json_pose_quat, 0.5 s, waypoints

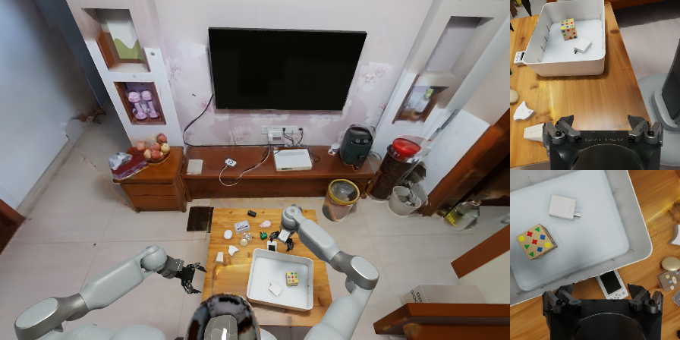R 533 -182 143, -1 12 -99, 46 88 11, 87. L 325 174 189, 1 -58 -81, -99 11 -9, 87. Camera -66 -45 1394, 68 0 -74, 3 -100 2
{"right": {"position": [0.533, -0.182, 0.143], "rotation": [0.018, -0.239, -0.969, -0.059], "gripper": 0.087}, "left": {"position": [0.325, 0.174, 0.189], "rotation": [0.198, 0.623, -0.720, 0.235], "gripper": 0.087}}

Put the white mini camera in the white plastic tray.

{"right": {"position": [0.575, -0.160, 0.118], "rotation": [-0.036, -0.089, -0.995, -0.019]}}
